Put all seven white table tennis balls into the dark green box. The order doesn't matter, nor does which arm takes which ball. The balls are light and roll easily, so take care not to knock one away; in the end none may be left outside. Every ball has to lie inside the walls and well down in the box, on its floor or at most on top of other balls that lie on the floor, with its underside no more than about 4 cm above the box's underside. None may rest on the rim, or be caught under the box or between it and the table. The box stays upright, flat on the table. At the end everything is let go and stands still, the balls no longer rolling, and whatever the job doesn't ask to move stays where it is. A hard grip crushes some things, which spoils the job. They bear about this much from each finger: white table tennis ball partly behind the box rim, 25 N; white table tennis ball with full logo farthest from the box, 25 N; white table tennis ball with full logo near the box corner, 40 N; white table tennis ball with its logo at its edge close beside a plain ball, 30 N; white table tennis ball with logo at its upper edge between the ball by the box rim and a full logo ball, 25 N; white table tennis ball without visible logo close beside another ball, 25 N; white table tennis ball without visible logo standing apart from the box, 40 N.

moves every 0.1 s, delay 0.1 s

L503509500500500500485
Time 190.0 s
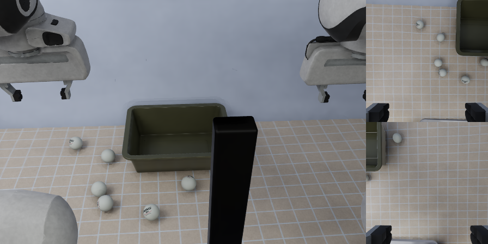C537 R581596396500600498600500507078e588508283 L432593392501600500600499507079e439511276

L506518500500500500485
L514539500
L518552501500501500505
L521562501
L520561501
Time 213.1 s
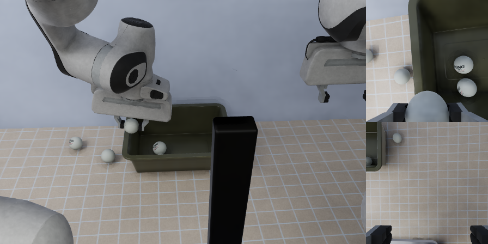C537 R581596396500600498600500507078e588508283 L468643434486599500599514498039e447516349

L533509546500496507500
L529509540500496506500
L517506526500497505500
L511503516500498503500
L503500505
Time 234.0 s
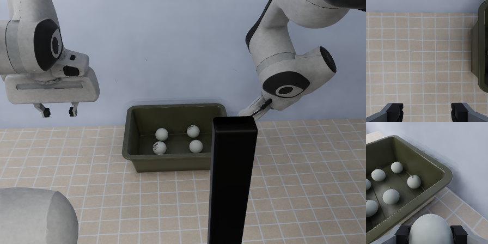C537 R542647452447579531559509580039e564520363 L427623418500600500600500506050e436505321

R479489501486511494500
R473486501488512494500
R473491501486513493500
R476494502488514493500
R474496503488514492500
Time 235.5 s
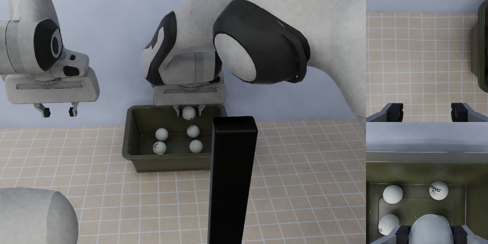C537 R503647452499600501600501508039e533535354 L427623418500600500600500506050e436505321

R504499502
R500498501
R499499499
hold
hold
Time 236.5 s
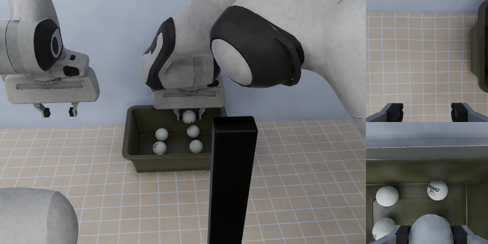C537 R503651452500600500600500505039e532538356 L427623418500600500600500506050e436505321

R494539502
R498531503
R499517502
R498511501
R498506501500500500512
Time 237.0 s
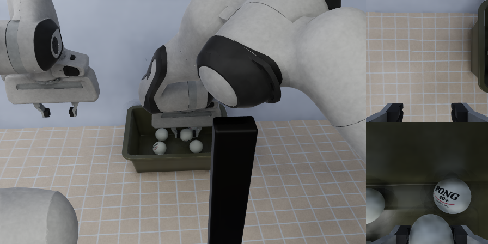C537 R502667452501600500600499505039e528547360 L427623418500600500600500506050e436505321

R499503501500500500512
R499492501500500500508
R500482501
R499461497e511473490
R499447492
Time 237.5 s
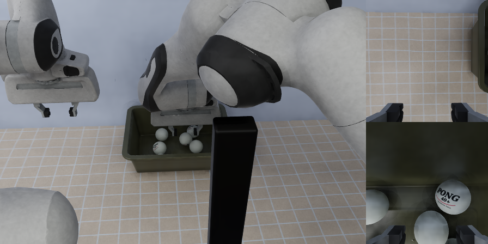C537 R501663453501600500600499505050e529545359 L427623418500600500600500506050e436505321

R498440485
R497443480
R496455479
R497463480
R499477487
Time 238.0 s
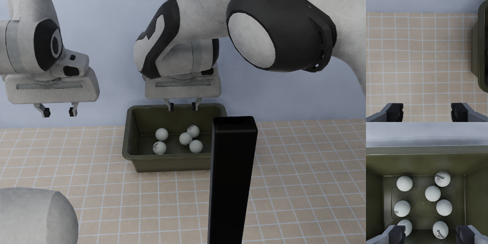C537 R499635445500600500600500505050e537528349 L427623418500600500600500506050e436505321

R500486491
R500495497
R501499499
R500499500
R500500499
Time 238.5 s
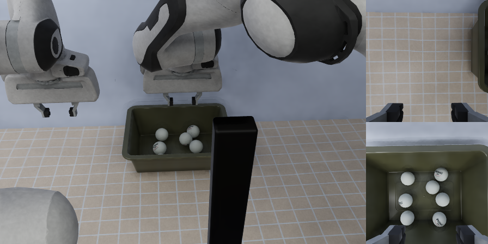C537 R499630442501600500600499505050e540523345 L427623418500600500600500506050e436505321

hold
Re504498502
Re504498502
hold
hold
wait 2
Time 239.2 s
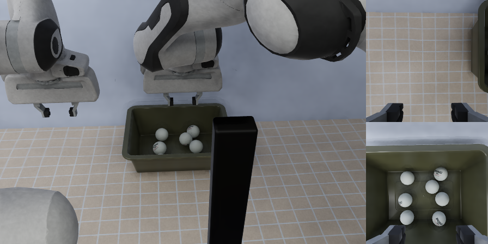C537 R499630442501600500600499505050e540523346 L427623418500600500600500506050e436505321

hold
hold
hold
hold
hold
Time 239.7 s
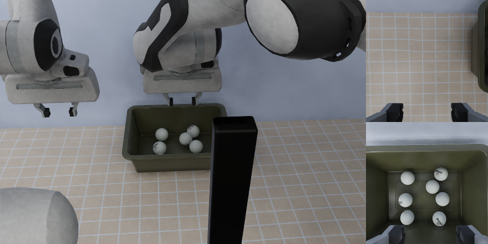C537 R499630442501600500600499505050e540523346 L427623418500600500600500506050e436505321

done
